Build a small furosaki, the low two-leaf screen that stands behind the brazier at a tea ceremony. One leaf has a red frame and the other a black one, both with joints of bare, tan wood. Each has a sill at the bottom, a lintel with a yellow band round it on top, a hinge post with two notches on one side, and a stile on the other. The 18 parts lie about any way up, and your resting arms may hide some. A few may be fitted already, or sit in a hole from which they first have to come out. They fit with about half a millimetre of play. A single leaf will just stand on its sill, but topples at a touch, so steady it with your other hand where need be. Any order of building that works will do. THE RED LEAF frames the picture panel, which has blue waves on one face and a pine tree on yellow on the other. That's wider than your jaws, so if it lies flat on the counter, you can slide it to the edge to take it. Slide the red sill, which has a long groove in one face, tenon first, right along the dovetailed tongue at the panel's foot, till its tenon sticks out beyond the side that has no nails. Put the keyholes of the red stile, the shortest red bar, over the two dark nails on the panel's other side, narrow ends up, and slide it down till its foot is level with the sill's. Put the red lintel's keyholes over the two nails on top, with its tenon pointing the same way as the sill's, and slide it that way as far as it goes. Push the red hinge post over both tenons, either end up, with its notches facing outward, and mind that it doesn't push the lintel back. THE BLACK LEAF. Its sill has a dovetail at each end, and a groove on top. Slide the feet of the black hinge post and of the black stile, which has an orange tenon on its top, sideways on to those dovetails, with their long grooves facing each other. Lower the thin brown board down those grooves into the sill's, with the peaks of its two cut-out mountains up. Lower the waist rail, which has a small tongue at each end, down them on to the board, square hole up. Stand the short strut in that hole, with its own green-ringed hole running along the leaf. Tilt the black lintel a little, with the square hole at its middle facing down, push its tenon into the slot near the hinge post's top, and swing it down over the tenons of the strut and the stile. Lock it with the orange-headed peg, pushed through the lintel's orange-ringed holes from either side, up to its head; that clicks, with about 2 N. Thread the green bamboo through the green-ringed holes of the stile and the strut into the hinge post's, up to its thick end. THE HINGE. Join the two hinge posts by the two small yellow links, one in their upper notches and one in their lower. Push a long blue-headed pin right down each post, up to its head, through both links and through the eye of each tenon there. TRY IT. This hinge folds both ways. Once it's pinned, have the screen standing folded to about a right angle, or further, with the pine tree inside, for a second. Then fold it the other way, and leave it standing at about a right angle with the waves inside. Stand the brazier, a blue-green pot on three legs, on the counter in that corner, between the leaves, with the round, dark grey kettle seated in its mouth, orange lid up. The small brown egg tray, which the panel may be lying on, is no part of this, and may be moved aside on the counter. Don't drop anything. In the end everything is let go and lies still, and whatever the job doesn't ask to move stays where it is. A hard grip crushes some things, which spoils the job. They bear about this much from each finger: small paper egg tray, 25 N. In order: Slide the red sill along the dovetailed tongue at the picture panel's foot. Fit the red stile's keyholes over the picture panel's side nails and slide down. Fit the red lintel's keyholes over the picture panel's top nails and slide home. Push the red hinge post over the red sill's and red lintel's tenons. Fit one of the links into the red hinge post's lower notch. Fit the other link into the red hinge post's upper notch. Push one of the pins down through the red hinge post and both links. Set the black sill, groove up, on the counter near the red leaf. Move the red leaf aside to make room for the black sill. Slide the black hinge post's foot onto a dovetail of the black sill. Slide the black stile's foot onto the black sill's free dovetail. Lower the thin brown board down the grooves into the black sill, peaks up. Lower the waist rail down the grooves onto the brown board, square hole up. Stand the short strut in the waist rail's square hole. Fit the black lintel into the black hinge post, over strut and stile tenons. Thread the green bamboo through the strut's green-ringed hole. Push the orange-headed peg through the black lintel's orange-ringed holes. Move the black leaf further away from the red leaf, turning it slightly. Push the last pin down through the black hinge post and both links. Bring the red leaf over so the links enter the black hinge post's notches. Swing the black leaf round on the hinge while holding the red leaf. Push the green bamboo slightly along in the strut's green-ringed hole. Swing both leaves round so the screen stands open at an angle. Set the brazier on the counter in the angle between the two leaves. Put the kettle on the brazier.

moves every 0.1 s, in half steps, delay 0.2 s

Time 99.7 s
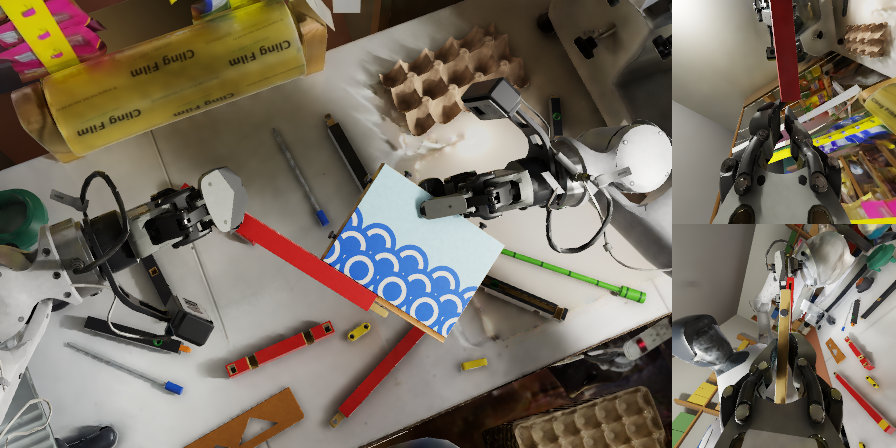C572 R525689317406485471474588539013e634707275 L480676320589510544470585543000e414651216

L510506494
L507506495
L507504497
L507504497
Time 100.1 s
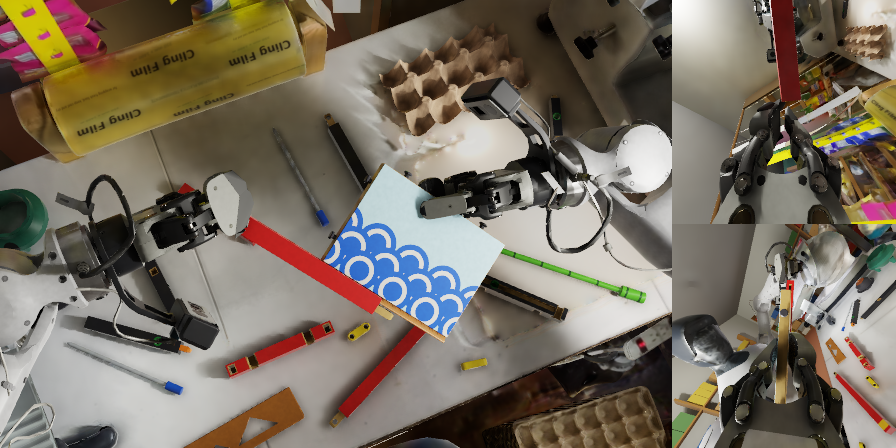C572 R525689317406485471474588539013e634707275 L482677319590510543470585543000e414650215

L509506496
L507504495
L505504497
hold
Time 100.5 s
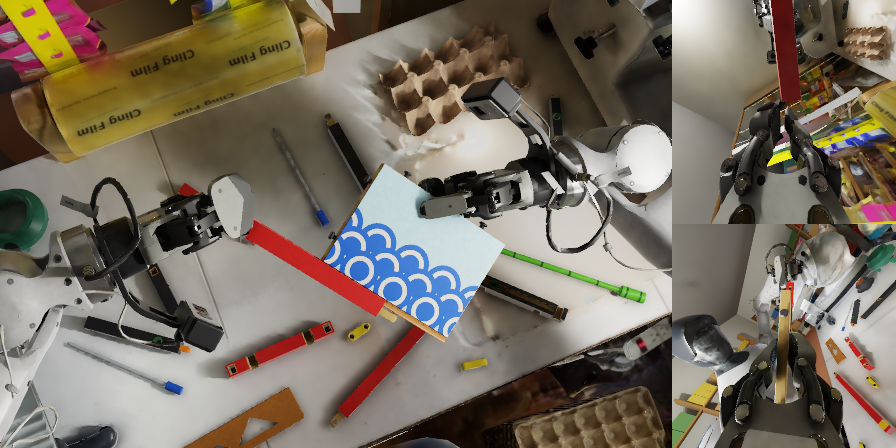C572 R525689317406485471474588539013e634707275 L483677319589510543470585543000e414650215

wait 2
L495502503
L489500506
L489508506
L491516504
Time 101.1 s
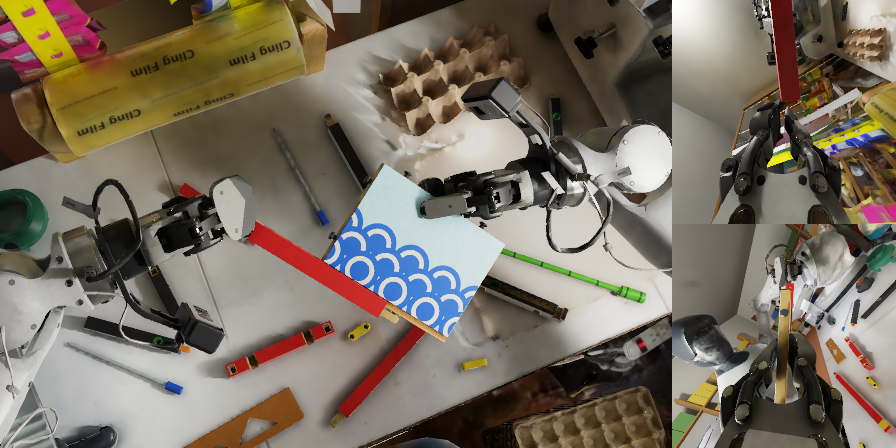C572 R525689317406485471474588539013e634707275 L482677319590510543470585543000e414650215

L500516500
L507510495
L514506493
L514506493e493508496
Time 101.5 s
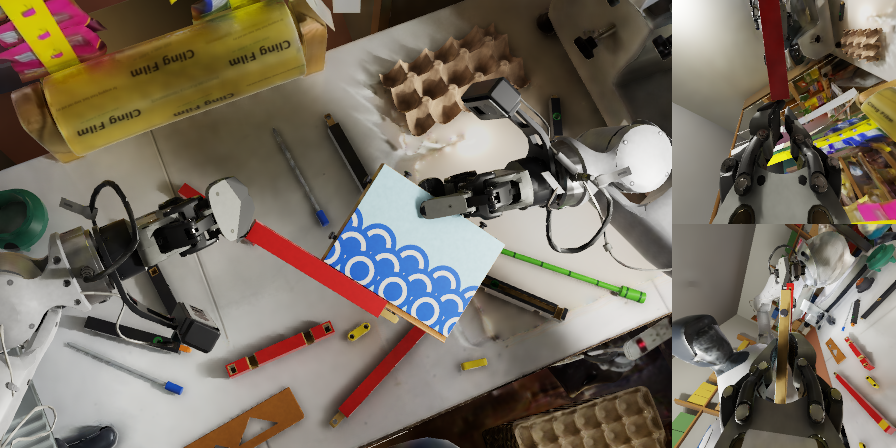C572 R525689317406485471474588539013e634707275 L482680319590510543470585543000e413651215

L514506493e493508496
L514504493
L509504496
L509502496
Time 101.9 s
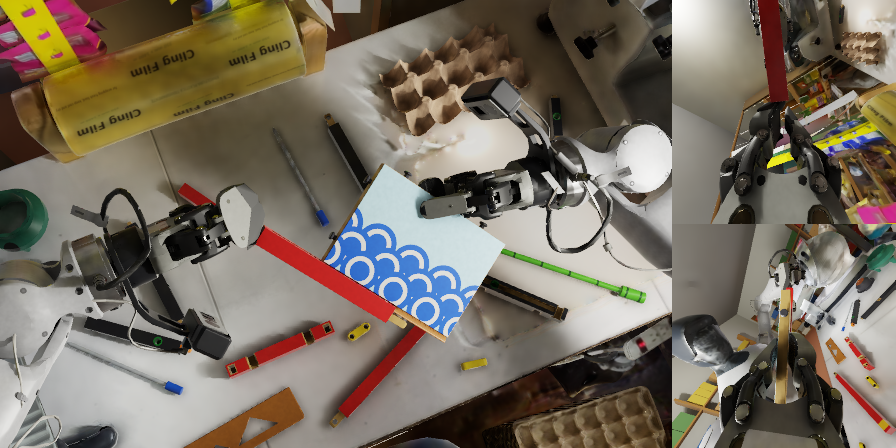C572 R525689317406485471474588539013e634707275 L484681317590510543469585543000e413652215

L509502496
L509504496
L509504496
L509502496
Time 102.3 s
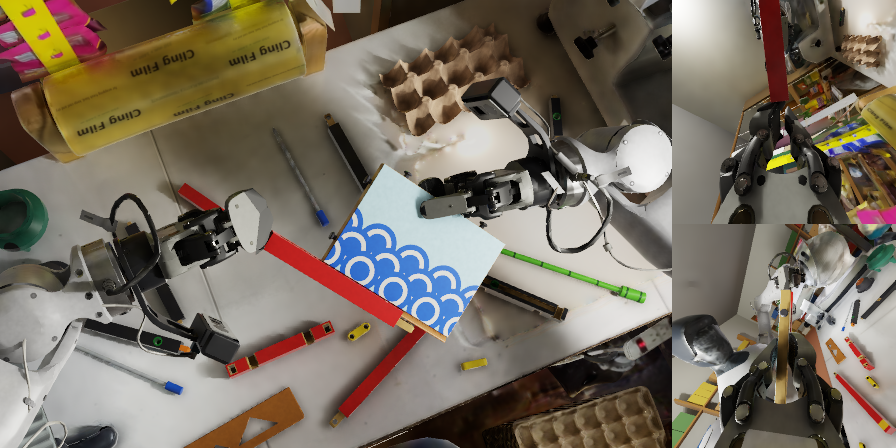C572 R525689317406485471474588539013e634707275 L486682317590510543470585542000e413651215

L509502496
L507502497e494508499
L507504495e494508499
L507502495
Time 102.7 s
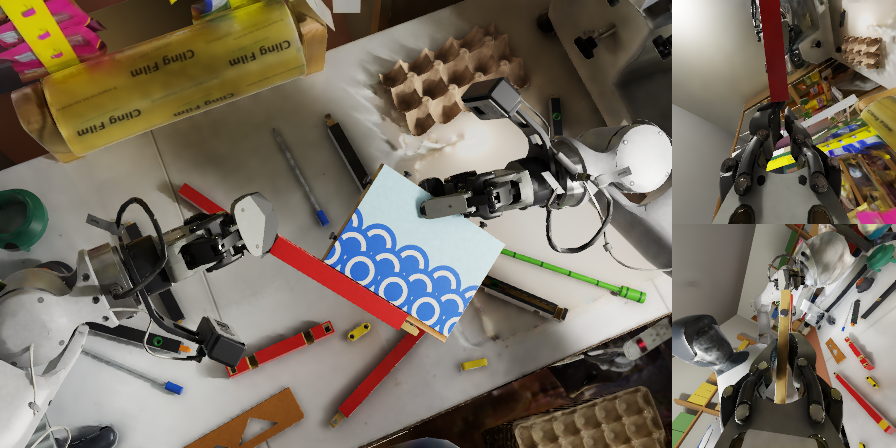C572 R525689317406485471474588539013e634707275 L488682316590511543469585543000e413651214

L509504496
L509502498
L507502497
L509502496
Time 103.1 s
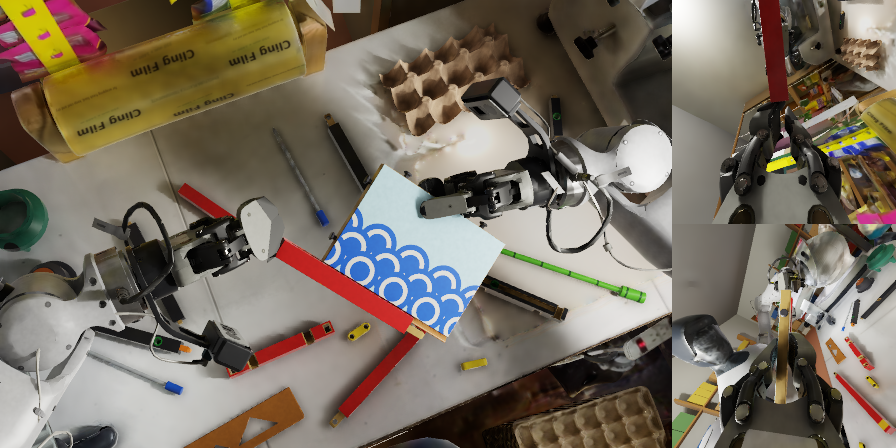C572 R525689317406485471474588539013e634707275 L489683315590510543470585542000e412652214

L509502496
L509504498
L504502499
hold
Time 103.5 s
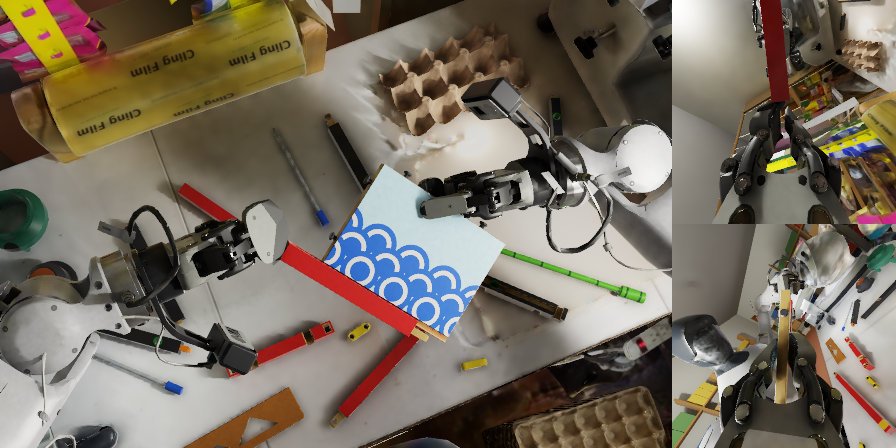C572 R525689317406485471474588539013e634707275 L490684314590510543470585543000e412652214

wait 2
L509504496
L514506493
L514506493
L511504494
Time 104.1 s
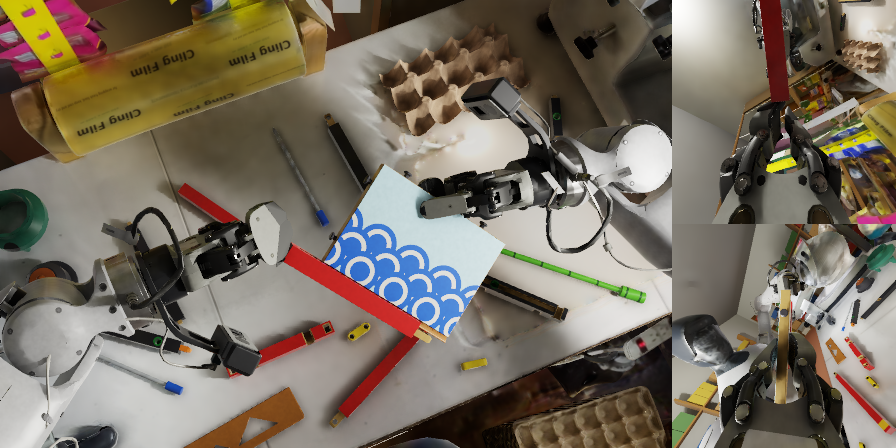C572 R525689317406485471474588539013e634707275 L491684314590510543470585543000e412651214

L511504494
L511506494
L507504497
L507504497
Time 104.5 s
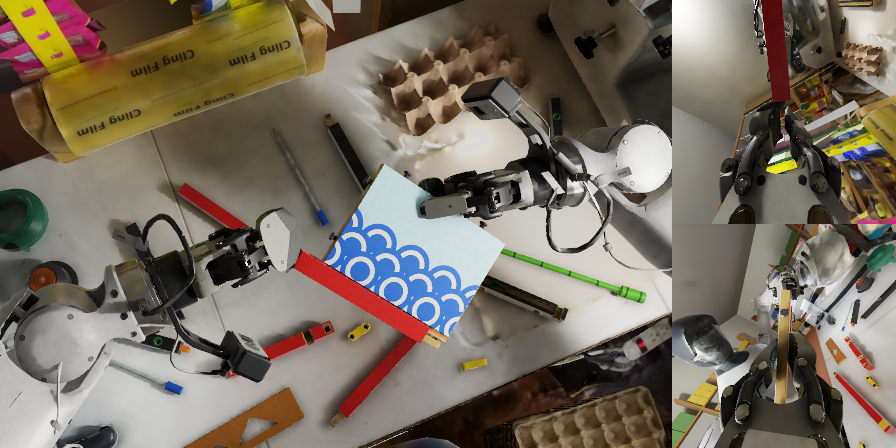C572 R525689317406485471474588539013e634707275 L494685312590510543470585543000e413651214

L509504496
L510504494
L509504496
L507502497
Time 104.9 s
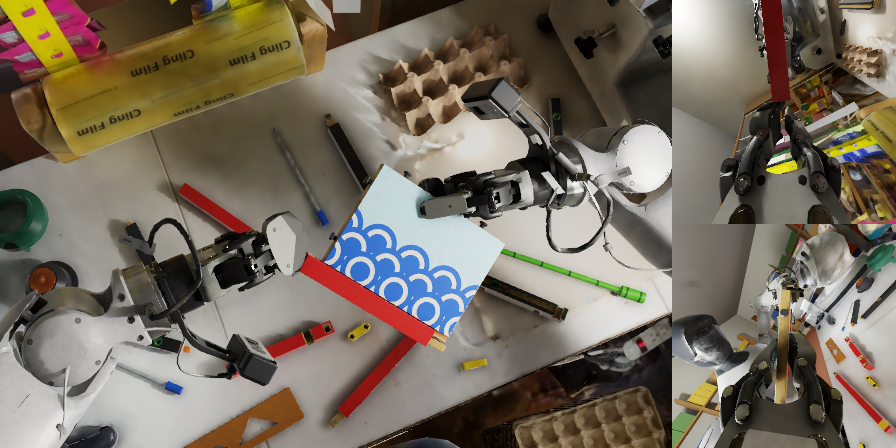C572 R525689317406485471474588539013e634707275 L495686312590510543470585543000e413651214

L507504497
L507504497
L509504496
L507502497
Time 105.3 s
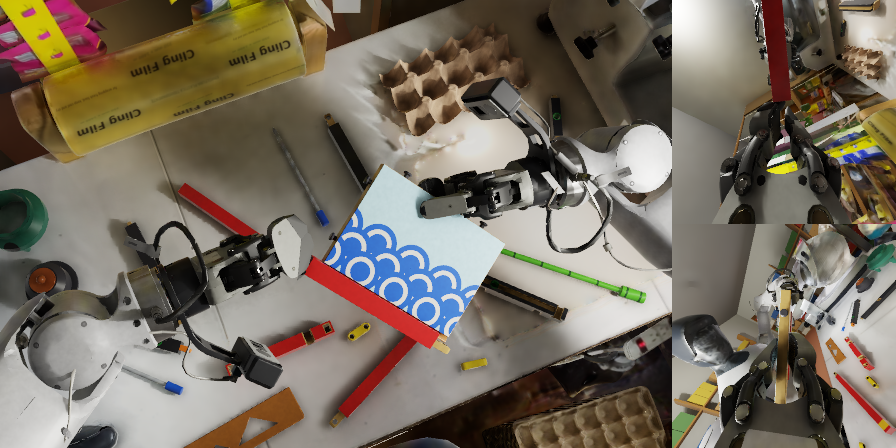C572 R525689317406485471474588539013e634707275 L497686311590510543470585543000e413651214

L505504497
L507504497
L507504497
L507502497
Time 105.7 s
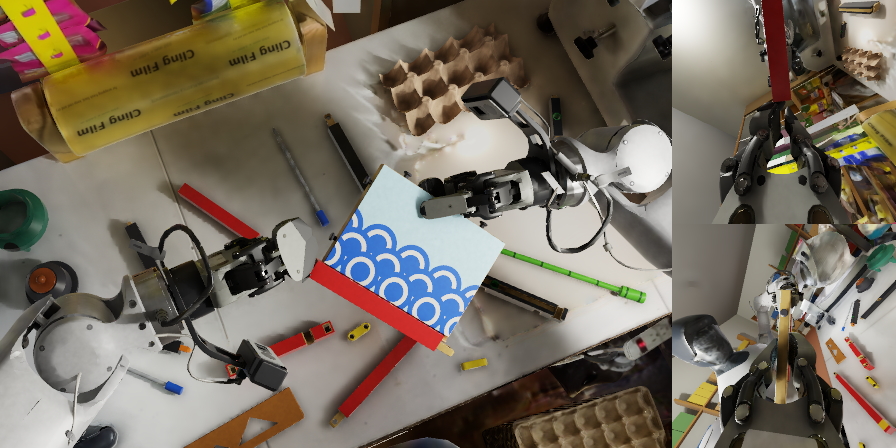C572 R525689317406485471474588539013e634707275 L498687310590510543470585543000e413650214

L507504497
L507504497
L504502499
hold
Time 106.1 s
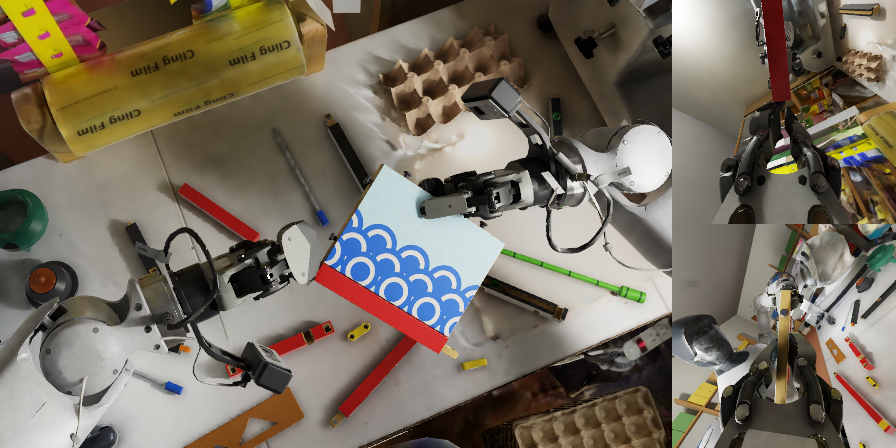C572 R525689317406485471474588539013e634707275 L499687310590510543470585543000e413650214

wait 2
L491498502
L479494504
L470488506
L465486511
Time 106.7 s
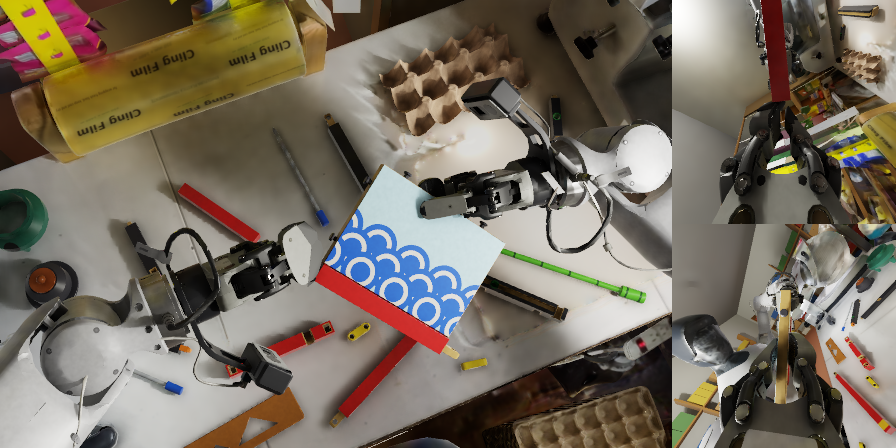C572 R525689317406485471474588539013e634707275 L499687309590511543470585542000e413650214

L472488508
L473488510498496498538
L470488514495496495538
L468486515495498497529
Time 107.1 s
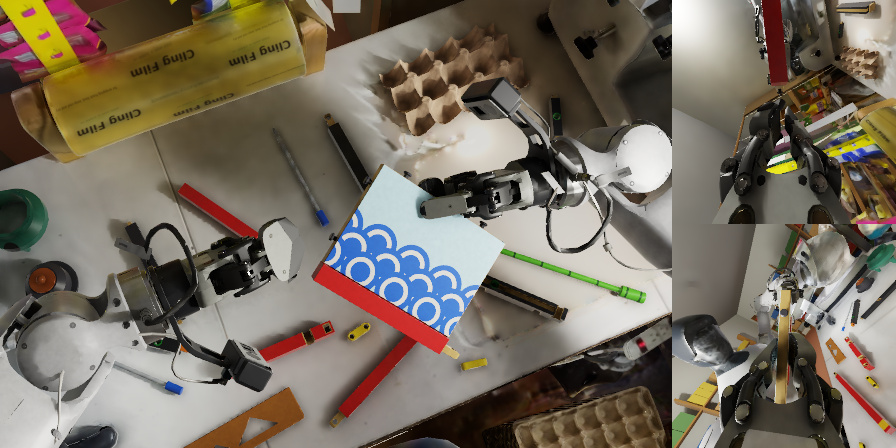C572 R525689317406485471474588539013e634707275 L494686310590511543470586542004e412651213

L468488515495498497509
L475488513497496497500
L474490517493496494500
L473490519487496493500
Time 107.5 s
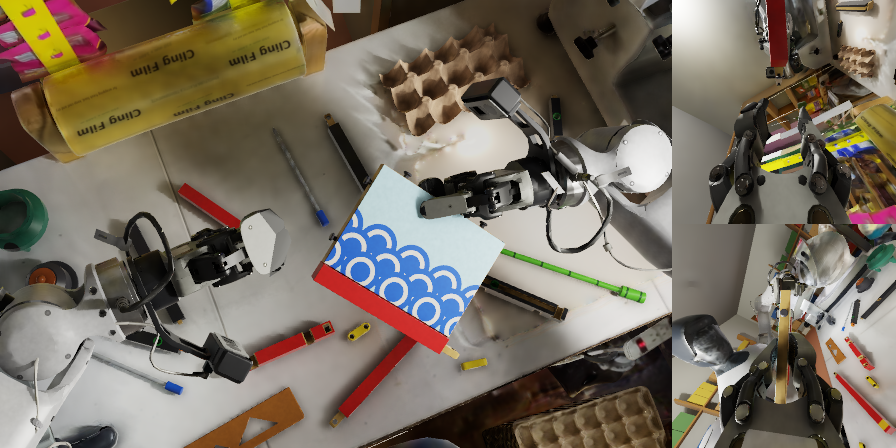C572 R525689317406485471474588539013e634707275 L489684312590511543471588538037e411652212

L472490523485496493500
L475490521487496493500
L480492518491496494500
L480492516491498494500
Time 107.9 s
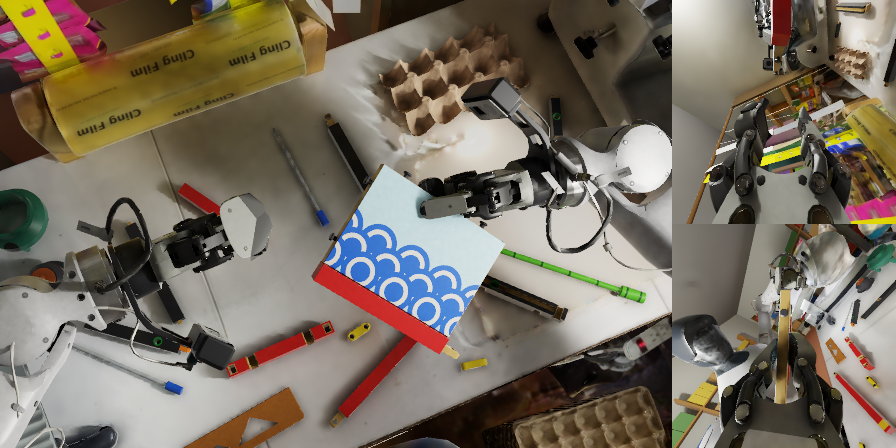C572 R525689317406485471474588539013e634707275 L484682316589512544474592529037e411653213

L475492519487498495500
L472490523485496495500
L475488521487496493500
L480490516491496494500
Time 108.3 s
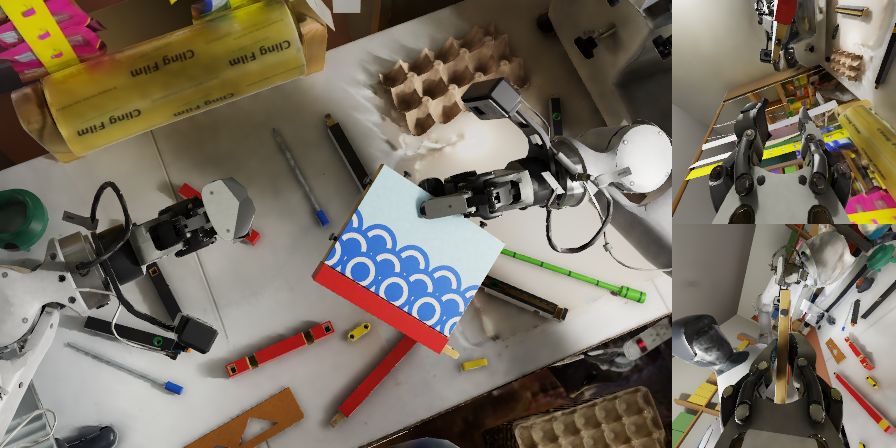C572 R525689317406485471474588539013e634707275 L480681319589513544476595520037e411654214

L478492518491496494500
L478492518487496493500
L475492521487496493500
L475490521487498493500
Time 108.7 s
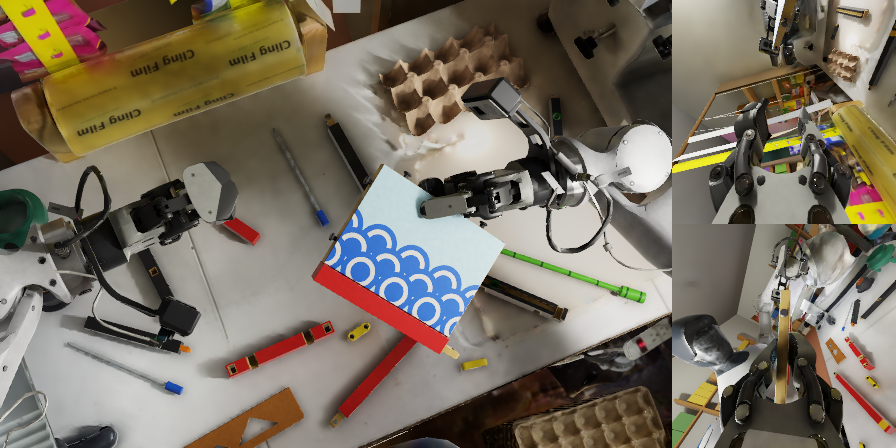C572 R525689317406485471474588539013e634707275 L476680322588513545480597511037e411655216

L478492518489498495500
L480492516491496496500
L480490516489496494500
L478492516489496494500
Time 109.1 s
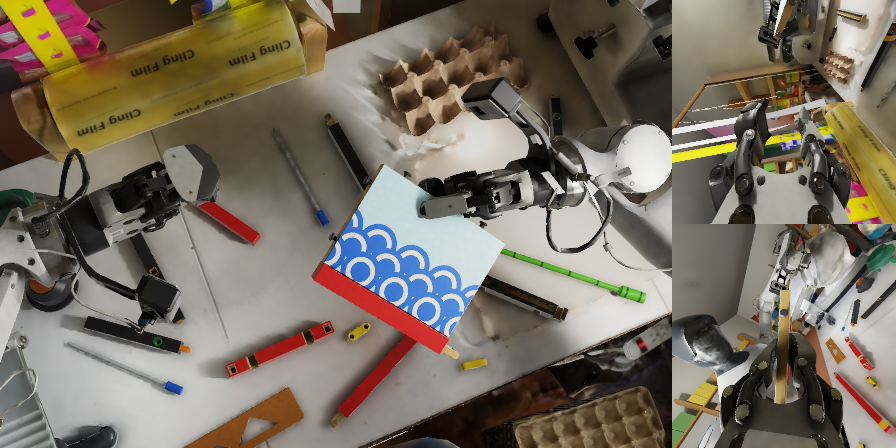C572 R525689317406485471474588539013e634707275 L472679325588514545483599502037e412655218

L480494516491498496500
L482494515493498496500
L485492513493498496500
L486494509495498497500
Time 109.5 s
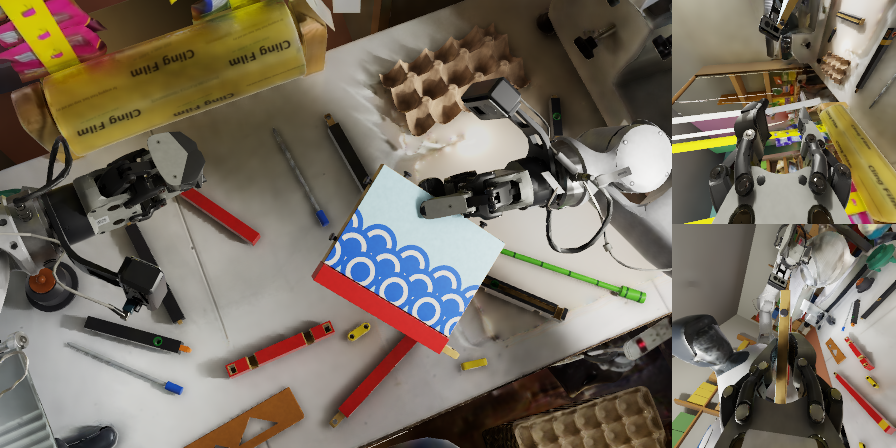C572 R525689317406485471474588539013e634707275 L469677328588515545486599494037e413656220

L488494510497498497500
L488496510495498497500
L488496510495498497500
L488496508497498497500
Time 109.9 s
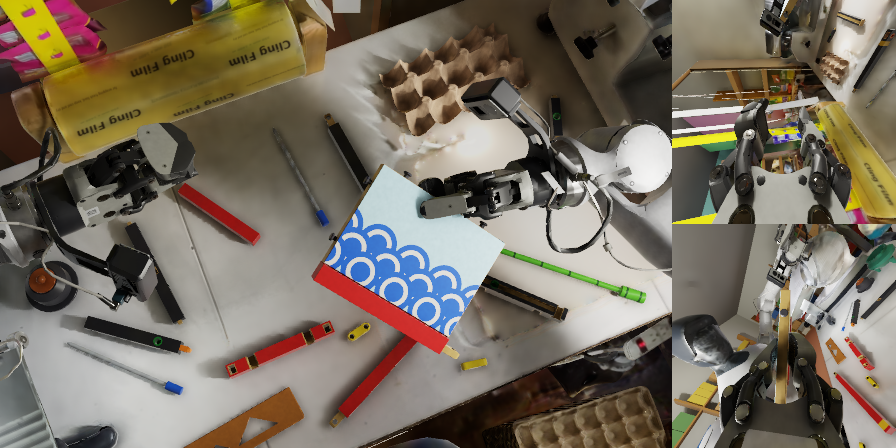C572 R525689317406485471474588539013e634707275 L467677329588515545488599490037e414656222

L490496508497498497500
L490496508495498497500
L490496508
L490496508497498497500
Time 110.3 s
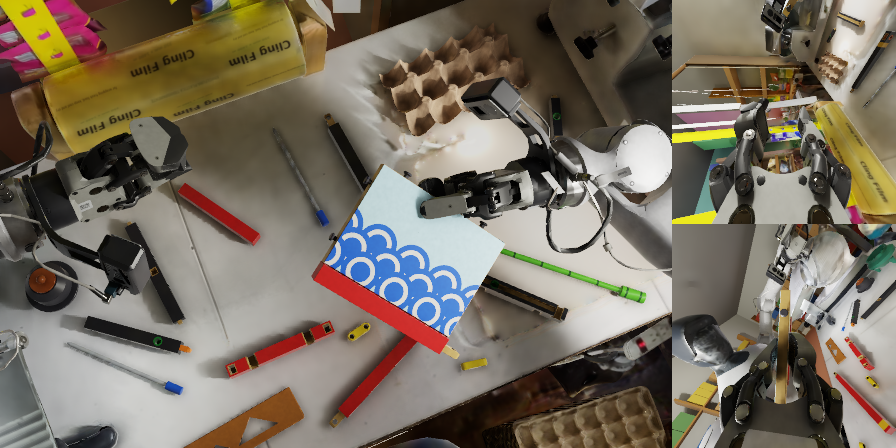C572 R525689317406485471474588539013e634707275 L465676331588516545489598486037e414657223

L490496506497498495500
L490494506497498497500
L490496508495498497500
L490496508
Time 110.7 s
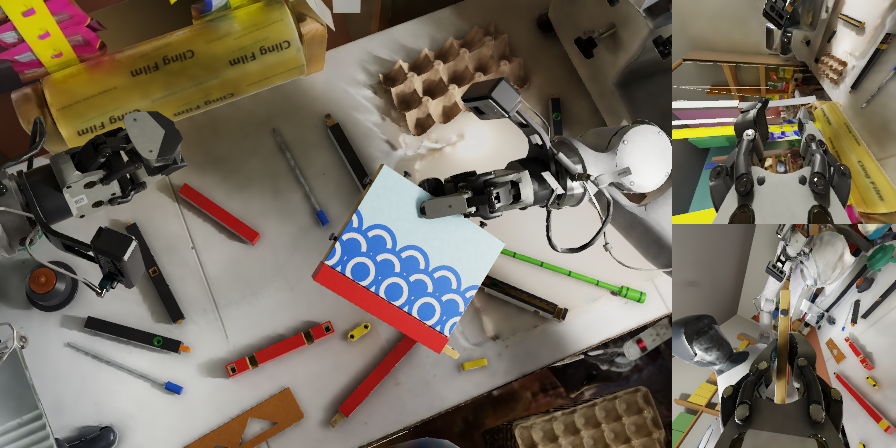C572 R525689317406485471474588539013e634707275 L463676332588516545491598483037e415657224

L488498508497498497500
L490496506
L493496505
L496498501
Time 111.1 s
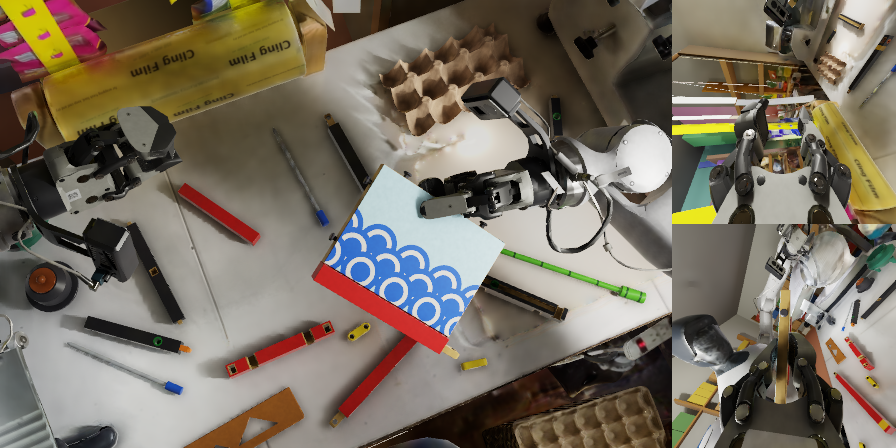C572 R525689317406485471474588539013e634707275 L462675333587516546493598480037e416658225

hold
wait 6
R484516497513494497490
R467532493526490491490
R457536491531488490490
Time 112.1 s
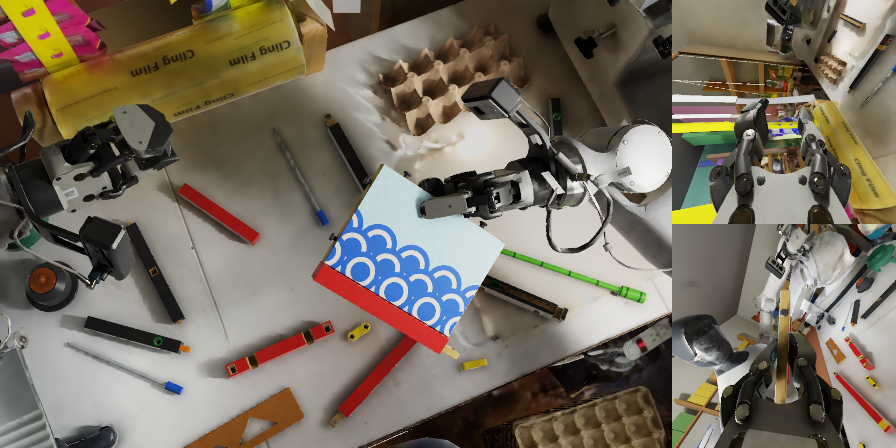C572 R525690317406486470474587541013e633707276 L461675333587516546493598480037e416658225

R457534489533488491490
R457534491533488491490
R457534491531486490490
R457534491531486490490
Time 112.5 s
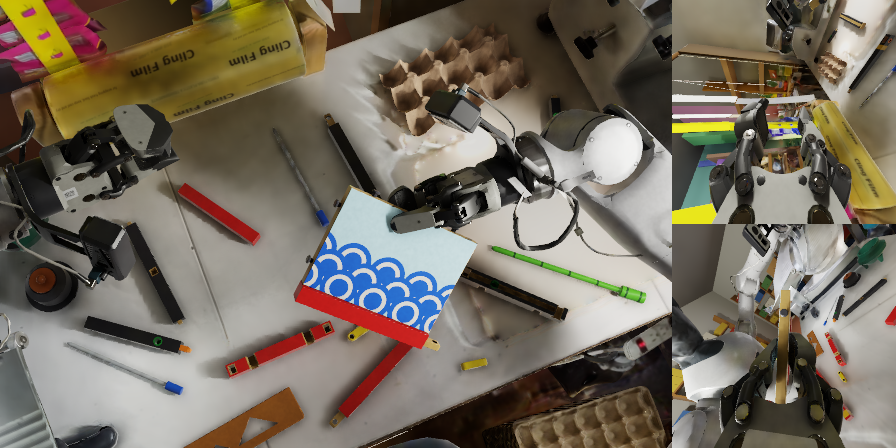C572 R517698316408501462477578558013e627710282 L461675333587516546493598480037e416658225

R457534491533488491490
R459534491533488491490
R459534491531486490490
R457536491531486490490
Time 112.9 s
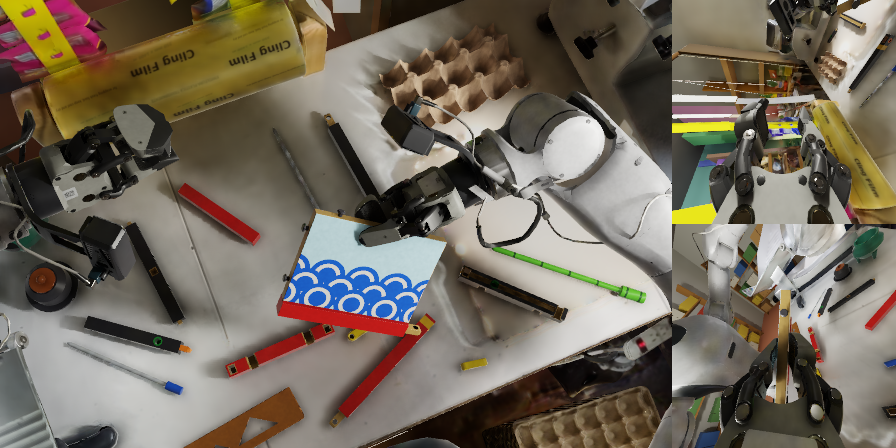C572 R509706314412518456477564573013e619711288 L461675333587516546493598480037e416658225

R457536491531488490490
R457536491531488488490e466482523
R457536491533488489490e467478521
R459534491533488489490
